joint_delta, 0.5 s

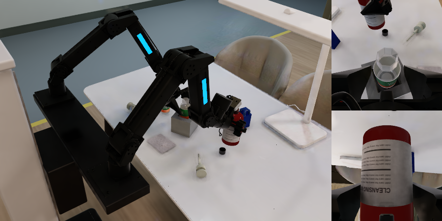R joints 4 135 59 45 0 -5, 522 -210 118, 83 7 -55, -12 99 -5, 63. L joints -16 143 83 -1 47 -125, 434 -8 109, 9 -78 -62, -99 -11 0, 58. Camera -269 -857 871, 47 67 -57, 82 -58 0

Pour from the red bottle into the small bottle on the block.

R574385408419563448487 L500500500500500500501
